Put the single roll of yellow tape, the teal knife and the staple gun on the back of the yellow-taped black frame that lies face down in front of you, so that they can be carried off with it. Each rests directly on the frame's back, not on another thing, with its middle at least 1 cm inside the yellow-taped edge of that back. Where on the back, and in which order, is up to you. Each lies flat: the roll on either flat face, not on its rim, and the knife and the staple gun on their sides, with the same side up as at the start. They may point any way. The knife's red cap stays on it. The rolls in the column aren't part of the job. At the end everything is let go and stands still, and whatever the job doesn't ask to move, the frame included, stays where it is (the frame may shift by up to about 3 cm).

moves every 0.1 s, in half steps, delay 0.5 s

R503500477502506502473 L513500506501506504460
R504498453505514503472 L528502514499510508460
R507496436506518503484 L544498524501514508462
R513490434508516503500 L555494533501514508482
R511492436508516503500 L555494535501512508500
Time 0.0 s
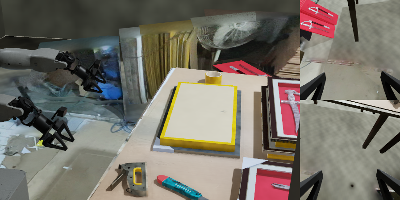C525 R429726630578559481487485402089e280699658 L447731775579562499487515402089e297698787 E500540

R511492432506516503500 L553494531501512508500
R511492434506516503500 L552490527501514508500
R511494436508516503500 L550488527501514510500
R511492434506516503500 L553480533501512510500
R511492434506516503500 L553474533501512508500
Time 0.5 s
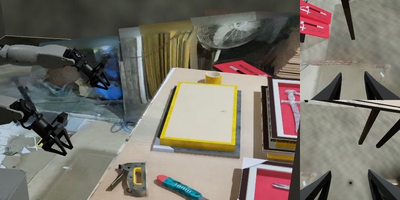C525 R430727619574563475477488403061e285699659 L454731777574567491475514404037e306697794 E500540

R511488434508516503500 L555466531501512508500
R511482432508518503500 L555462533501512508500
R512476438506516503500 L559450534501512508500
R513470446506514501500 L561442536501512506500
R511476464504510499500 L546454530500506502500
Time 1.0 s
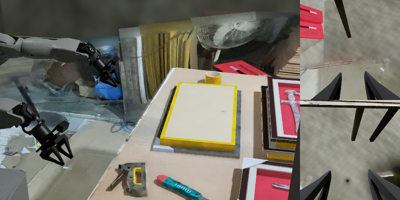C525 R432727602567567468464492407061e294698657 L465729781566573482462512408037e322691805 E500540

R508464455504512501500 L549452532501508504500
R509452444508514503500e515482419 L554448529499514510500
R509442436508518503500e498472365 L561446530500518514500
R507430418505518505500e489460330 L573426545501518510500e597412531
R498434411505522507500e500456349 L568424543501520510500e592410526
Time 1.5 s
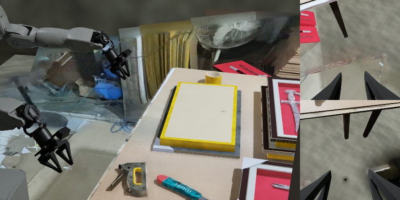C525 R433724587561571463453495412061e303695654 L477720786558578475450509414037e338681814 E500540

R499438417507524509500e513454377 L558436539500522512500e587412516
R500450439505518505500e515466417 L538460527499514508500e559440506
R503464465500508502500e512480458 L525472521501506504500e533466504
R502484488 L512484511
R501502506 L501500504
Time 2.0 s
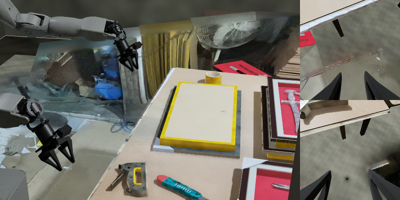C525 R435717579555574462444499417061e307692642 L487712790546583467438503421037e353669820 E500540

R501504506 L496508503
L498508502
L498506502
hold
hold
